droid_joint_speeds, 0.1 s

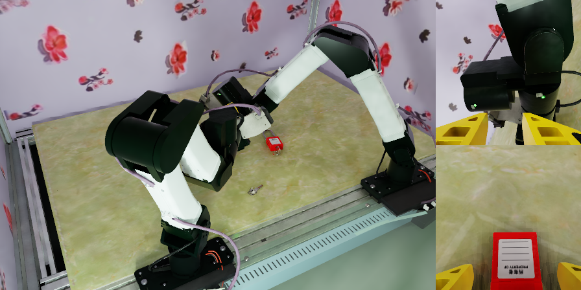R joints 46 125 74 10 15 12, 419 50 29, 70 33 -64, 43 -90 1, 63. L joints -55 69 9 60 -14 57, 232 59 188, 77 -63 -1, -36 -42 -83, 26. Camera -492 481 693, 72 -37 -58, -46 -89 0

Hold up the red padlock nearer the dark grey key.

[0.00, 0.06, -0.03, 0.08, 0.00, 0.00, 0.32, 0.00, 0.00, 0.00, 0.00, 0.00, 0.00, 0.72]
